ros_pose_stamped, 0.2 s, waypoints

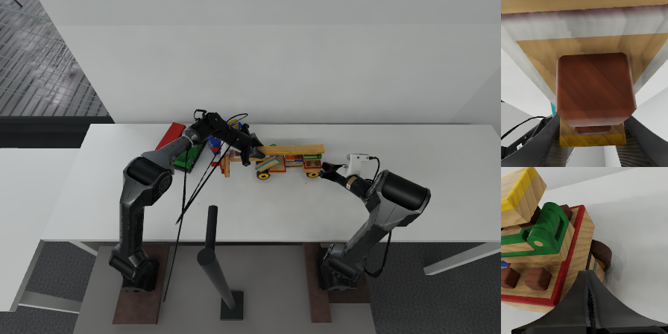R 351 -318 82, 79 42 -44, 26 -89 -38, 0. L 377 -77 139, 3 -74 -68, 100 4 1, 31. Camera -175 -37 889, 54 0 -84, 0 -100 0
right_pose: {position: {x: 0.3511, y: -0.3181, z: 0.0817}, orientation: {x: -0.850, y: -0.023, z: -0.471, w: 0.236}}
right_gripper: {position: 0.0000}
left_pose: {position: {x: 0.3775, y: -0.0768, z: 0.1389}, orientation: {x: 0.637, y: 0.657, z: -0.276, w: 0.294}}
left_gripper: {position: 0.0313}

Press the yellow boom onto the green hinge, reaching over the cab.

right_pose: {position: {x: 0.3516, y: -0.3184, z: 0.0820}, orientation: {x: -0.849, y: -0.023, z: -0.472, w: 0.237}}
left_pose: {position: {x: 0.3778, y: -0.0750, z: 0.1380}, orientation: {x: 0.636, y: 0.657, z: -0.279, w: 0.294}}
left_gripper: {position: 0.0000}
